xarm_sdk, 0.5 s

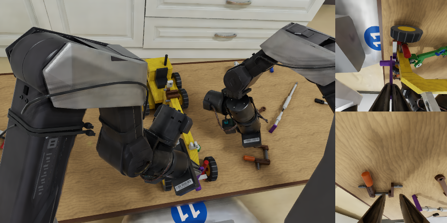R 272 -226 333, -16 -54 -82, 96 -29 0, 26. L 175 3 422, 6 -69 -72, 100 8 0, 6. Camera -39 181 992, 54 -20 -81, -19 -97 12
right.set_servo_cartesian([272.3, -225.5, 333.4, 179.7, 34.5, 72.8])
right.set_gripper_position(233)
left.set_servo_cartesian([174.6, 3.1, 421.6, 179.8, 43.6, 94.4])
left.set_gripper_position(50)

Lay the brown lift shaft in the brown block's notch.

right.set_servo_cartesian([272.1, -225.7, 333.3, 179.8, 34.4, 72.8])
right.set_gripper_position(230)
left.set_servo_cartesian([185.3, 3.6, 421.7, 179.8, 43.3, 94.6])
left.set_gripper_position(0)
